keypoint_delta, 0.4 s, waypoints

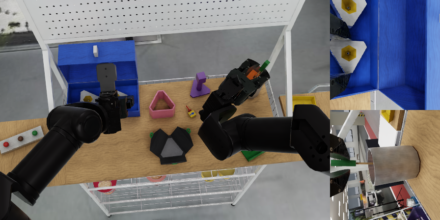R 277 859 549, 62 38 68, -70 -12 71, 20. L -150 980 512, -4 79 61, 100 -1 8, 58. Camera 1100, 0 90 43, 100 0 0

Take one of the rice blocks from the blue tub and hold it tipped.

R499501499503501497494500505 L501501500485500498514500501
